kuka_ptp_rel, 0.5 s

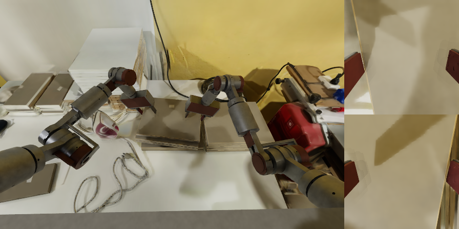R joints 146 -99 -94 -46 10 88 18, 636 -120 114, 21 23 -95, -10 -96 -25, 84. L joints -137 -99 126 -49 -33 77 -21, 675 140 122, 12 -34 -93, -19 -93 31, 81. Torso joints 252. Base. Head 0 50. Camera 58 3 819, 65 0 -76, -2 -100 -1

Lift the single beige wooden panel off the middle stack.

R: PTP_REL {A1 0.09, A2 0.86, A3 -2.82, A4 0.69, A5 2.43, A6 -0.65, A7 0.99}
L: PTP_REL {A1 0.09, A2 0.05, A3 -0.18, A4 -0.16, A5 0.12, A6 0.00, A7 0.38}
L: GRIP(73.1)
SET_base({forward 0.0, left 0.0, turn_left 0.07})
